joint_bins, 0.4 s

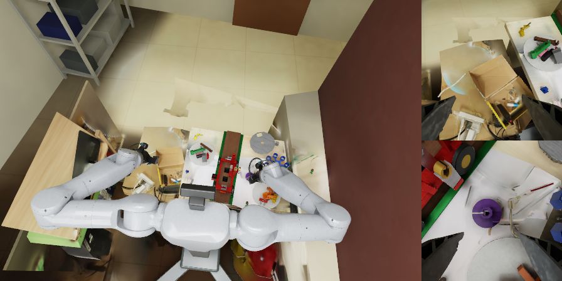R joints -27 -8 -6 -117 85 44 -13, 335 -272 77, 26 15 -95, 48 -88 0, 69. L joints 54 12 -28 -130 -98 29 18, 353 301 183, 53 -15 -83, -26 -97 0, 83. Camera -155 -47 1355, 48 3 -88, 10 -99 2

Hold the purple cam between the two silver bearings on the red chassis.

128 120 128 132 131 131 125 208 128 128 128 128 128 128 128 255
